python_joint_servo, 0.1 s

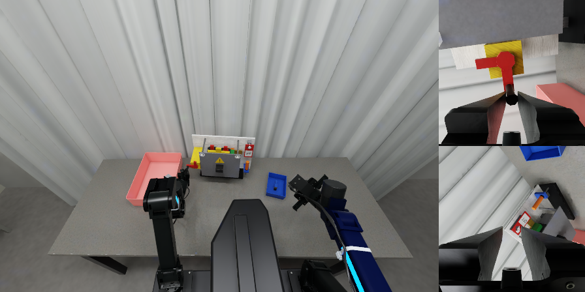R joints -7 47 40 -22 -12 -53, 305 -249 341, 85 14 -50, -45 67 -58, 25. L joints 5 122 38 78 11 -82, 482 257 200, 99 -10 -13, -12 13 -98, 16. Camera -105 74 996, 70 1 -72, -1 -100 -1
right.servo_j([-0.117, 0.822, 0.705, -0.389, -0.207, -0.918])
right.gripper.move(0.025)
left.servo_j([0.079, 2.135, 0.659, 1.365, 0.188, -1.424])
left.gripper.move(0.016)

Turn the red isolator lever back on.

left.servo_j([0.079, 2.127, 0.662, 1.356, 0.189, -1.385])
left.gripper.move(0.012)
